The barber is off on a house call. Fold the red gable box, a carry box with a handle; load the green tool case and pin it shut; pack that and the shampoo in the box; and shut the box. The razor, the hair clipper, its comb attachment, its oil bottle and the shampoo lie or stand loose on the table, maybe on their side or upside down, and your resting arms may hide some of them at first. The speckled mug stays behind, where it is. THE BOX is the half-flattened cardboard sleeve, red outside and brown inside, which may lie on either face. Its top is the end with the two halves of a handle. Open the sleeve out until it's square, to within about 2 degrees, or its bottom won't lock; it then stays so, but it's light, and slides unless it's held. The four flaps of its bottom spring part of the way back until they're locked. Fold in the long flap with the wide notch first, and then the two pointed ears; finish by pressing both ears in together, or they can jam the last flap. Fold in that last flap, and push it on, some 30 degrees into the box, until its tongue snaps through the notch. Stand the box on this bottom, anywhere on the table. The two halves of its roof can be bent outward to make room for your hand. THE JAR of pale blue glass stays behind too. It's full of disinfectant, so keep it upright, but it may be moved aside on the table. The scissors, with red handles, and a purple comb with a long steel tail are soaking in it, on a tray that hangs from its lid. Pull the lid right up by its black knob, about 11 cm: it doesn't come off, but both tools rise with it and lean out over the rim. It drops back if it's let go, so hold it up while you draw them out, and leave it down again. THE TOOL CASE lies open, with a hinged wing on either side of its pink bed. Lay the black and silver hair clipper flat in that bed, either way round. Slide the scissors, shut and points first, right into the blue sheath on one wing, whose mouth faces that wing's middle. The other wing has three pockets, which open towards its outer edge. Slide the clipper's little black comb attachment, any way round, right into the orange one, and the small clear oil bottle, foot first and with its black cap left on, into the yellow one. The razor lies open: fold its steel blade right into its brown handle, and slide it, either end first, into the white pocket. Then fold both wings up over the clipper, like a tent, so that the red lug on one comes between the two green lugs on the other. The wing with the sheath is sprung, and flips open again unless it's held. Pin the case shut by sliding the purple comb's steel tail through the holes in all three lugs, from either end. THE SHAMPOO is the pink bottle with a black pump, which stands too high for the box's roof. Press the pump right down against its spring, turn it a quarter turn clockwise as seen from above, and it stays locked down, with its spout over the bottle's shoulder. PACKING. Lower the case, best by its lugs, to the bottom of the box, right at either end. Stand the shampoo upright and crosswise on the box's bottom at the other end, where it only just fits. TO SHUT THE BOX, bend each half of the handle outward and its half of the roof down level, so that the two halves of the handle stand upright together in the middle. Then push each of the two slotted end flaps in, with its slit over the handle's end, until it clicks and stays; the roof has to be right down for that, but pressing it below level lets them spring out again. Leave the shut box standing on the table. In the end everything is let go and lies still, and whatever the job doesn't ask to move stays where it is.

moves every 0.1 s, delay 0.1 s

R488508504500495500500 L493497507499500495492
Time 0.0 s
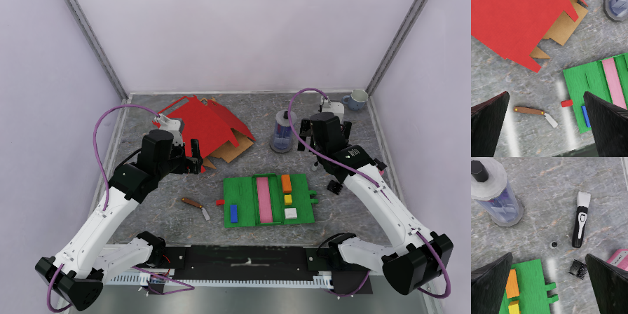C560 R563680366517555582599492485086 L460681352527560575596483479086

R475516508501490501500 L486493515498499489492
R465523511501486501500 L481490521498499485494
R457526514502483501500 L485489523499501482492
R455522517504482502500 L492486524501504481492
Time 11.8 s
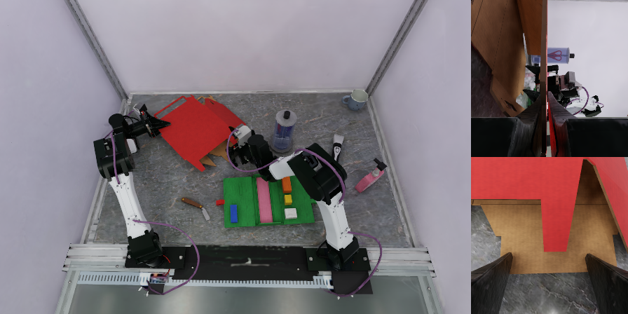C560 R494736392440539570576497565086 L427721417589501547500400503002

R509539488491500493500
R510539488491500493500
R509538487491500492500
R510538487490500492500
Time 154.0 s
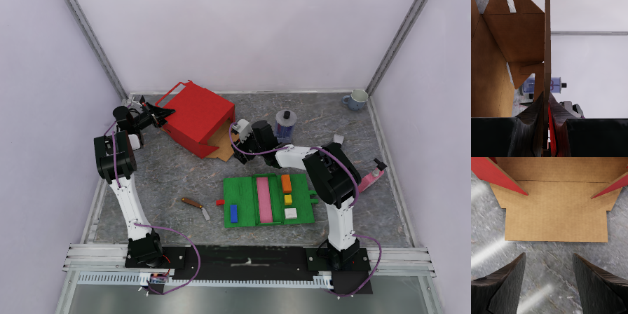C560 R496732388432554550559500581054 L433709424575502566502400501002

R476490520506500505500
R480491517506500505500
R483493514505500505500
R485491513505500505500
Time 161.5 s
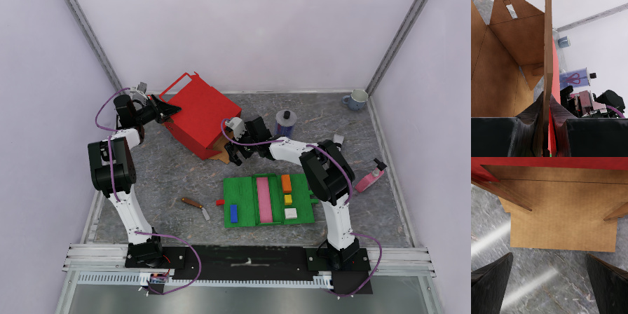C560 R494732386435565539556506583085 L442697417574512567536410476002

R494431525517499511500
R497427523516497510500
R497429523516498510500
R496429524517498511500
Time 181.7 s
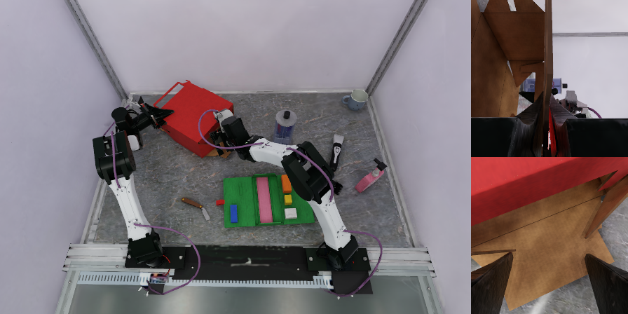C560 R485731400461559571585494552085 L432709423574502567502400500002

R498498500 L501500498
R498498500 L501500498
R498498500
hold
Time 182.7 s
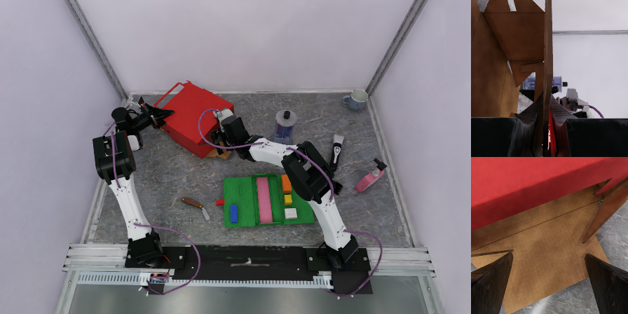C560 R485730400461558571586494552085 L432709423575502566502400500002

R497508502499492501500
R497509502499491501500
R497508501499492500500
R497506499499493500500
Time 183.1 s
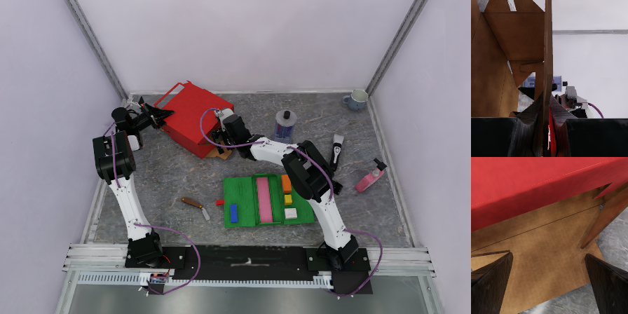C560 R485731402458558570584496554085 L432709422576502565502400500002

R496505498499492500500
R495505497499491500500 L498500503
R495505497499490500500 L498500504
R495506497499490500500 L498500503
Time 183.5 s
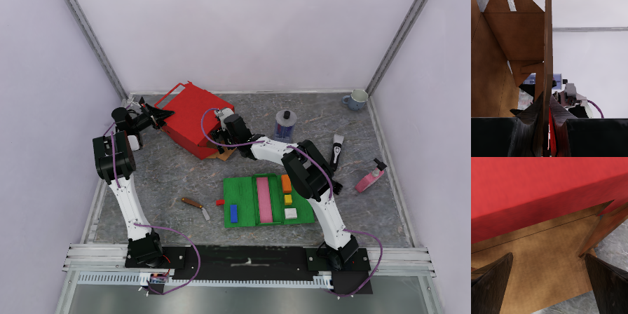C560 R484731402455558568582496557085 L433709422577502564502400500002

R495506497499490500500 L499500503
R495506497499490500500 L499500503
R494505497498489500500 L499500503
R494506496498489500500 L498500502
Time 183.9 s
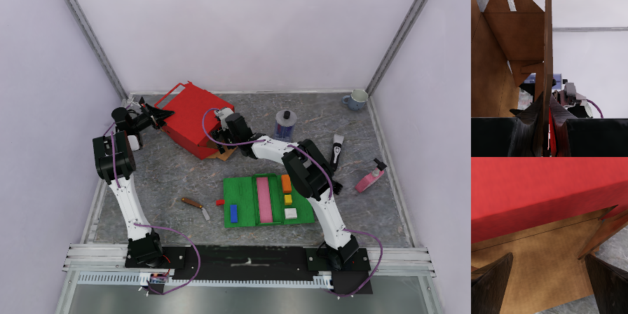C560 R484732402452558566579497561085 L433709422577502564502400500002

R494505496498488500500 L499500502
R495506494498487499500 L499500502
R495507494498487499500 L499500502
R495507493498487499500
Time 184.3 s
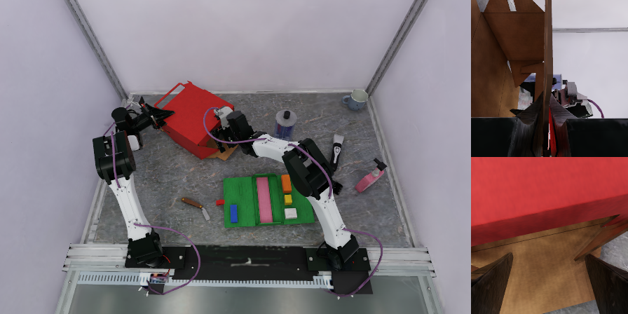C560 R483731404447557563576497565085 L432709422576502565502400500002

R495508492497486499500
R494508491497485499500
R493508490497484499500
R493508489497483499500
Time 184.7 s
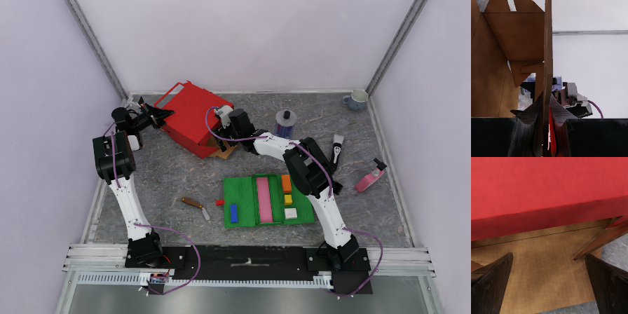C560 R483731405443556560571497570085 L432709423575502566502400500002

R493507489497483499500 L501500498
R493507489497483499500 L501500498
R493507488497485499500 L501500498
R493507488497488499500
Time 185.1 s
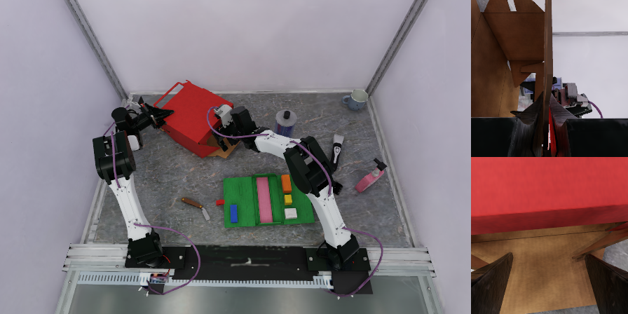C560 R482731405439557555565497576085 L432709423575502566502400500002

R494507488497490499500
R495507488497492499500
R496507489497493500500
R496507490497494500500
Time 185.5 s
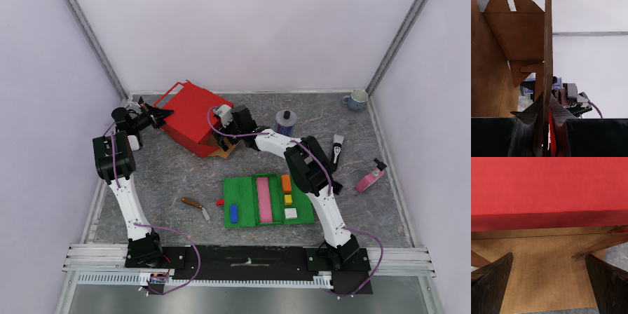C560 R482731405437557552562496579085 L432709423575502566502400500002

R498507491497495500500
R498506492498497500500
R499505494
R499504496
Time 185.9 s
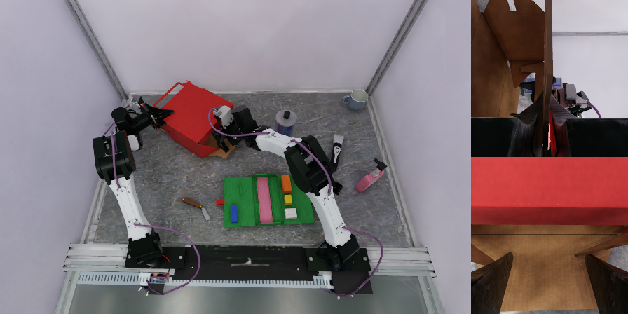C560 R482732404435558549559497581085 L432709423575502566502400500002

R500503497
R500503497
R500504497
R500503497
R500503498
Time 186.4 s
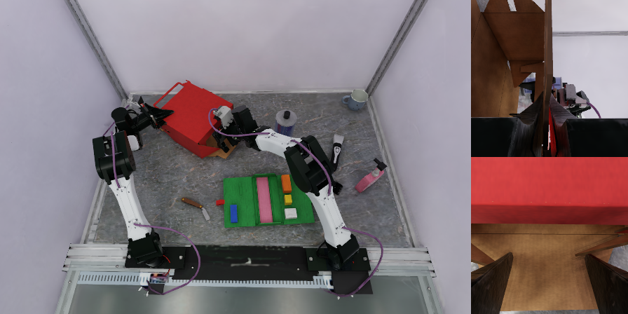C560 R482733403435558548558498581085 L432709423575502566502400500002

hold
hold
hold
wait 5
R500498501
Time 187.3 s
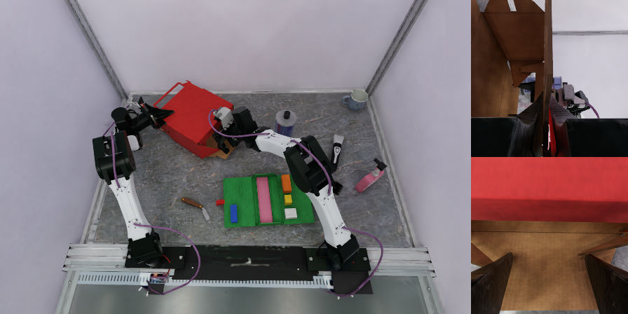C560 R482733402435559548558498581085 L432709423575502566502400500002

hold
hold
hold
R500491502
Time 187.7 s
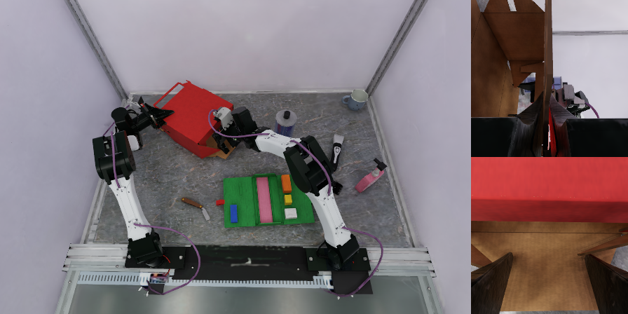C560 R482733403435559548559498581085 L432709423575502566502400500002

R499483502502500502500
R499475503504500502500
R498468504505500503500
R498461504506500504500
R497453505507500505500
R501450501506502504500
R505449497505503503500
R511454491502506501500
R517462487499508499500
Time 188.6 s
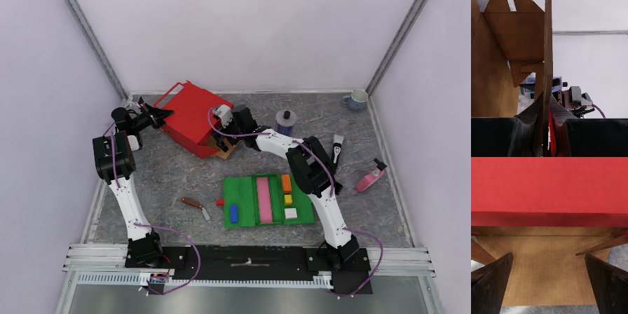C560 R481726401434555551559497581085 L432709423575502566502400500002

R522472485497510496500
R525479483495511495500
R522484482496511495500
R518487481497512497500
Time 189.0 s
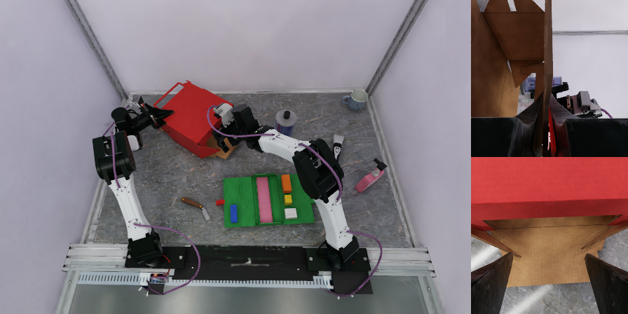C560 R484722396439559553565498576085 L432709423575502566502400500002

R511490481499512499500
R506491482501513500500
R502491490504512501500
R500490499506511502500
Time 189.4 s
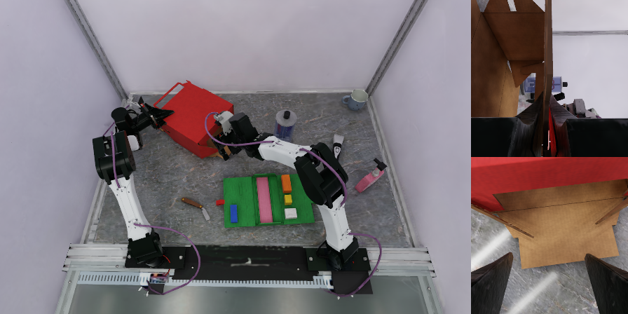C560 R485726387445563555570499571085 L432709423575502566502400500002

R500488508507509502500
R501487514507508502500
R502489515506507501500
R503492512504505501500
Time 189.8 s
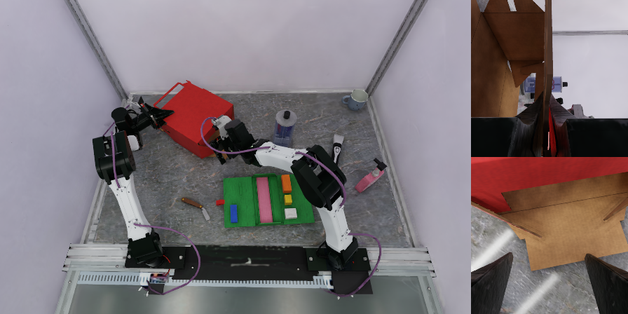C560 R483726388448560560574497567085 L432709423575502566502400500002

R503497511503504500500
R502501510503503499500
R501504510502504499500
R501506510502503498500
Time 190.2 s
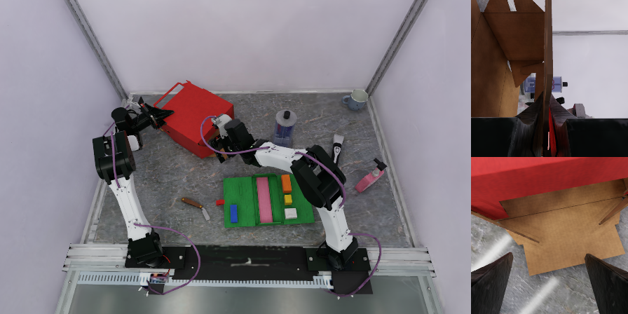C560 R483726389448559562575496566085 L432709423575502566502400500002

R501503509502503498500
R502498510502503499500
R502493511503503500500
R502492511503503500500
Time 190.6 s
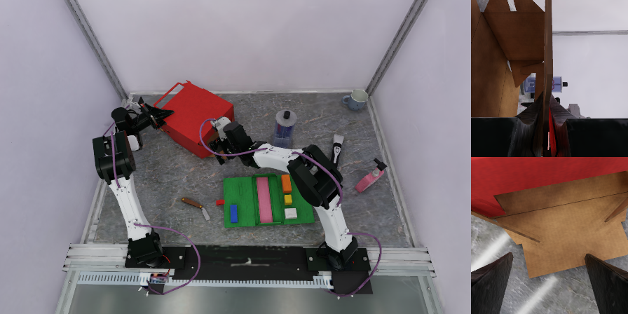C560 R483729388449560562575496566085 L432709423575502566502400500002

R502492510503503500500
R502492510502502500500
R501493509
R501494507
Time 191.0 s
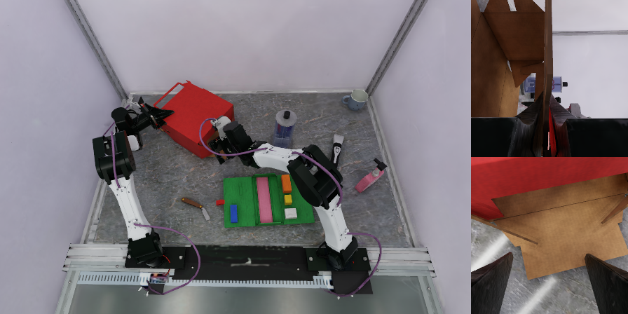C560 R482727390449559563576495565085 L432709423575502566502400500002

R503498504
R504502501
R503503500
R502503499
R502503499
R502503499
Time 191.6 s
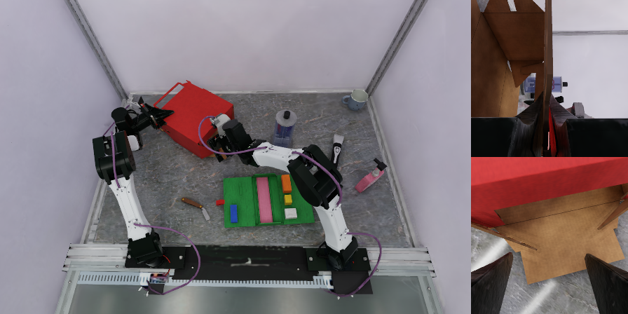C560 R482727390450558564576495565085 L432709423575502566502400500002

hold
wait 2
R501501503500501500500
R501502507
R502503510501502500500
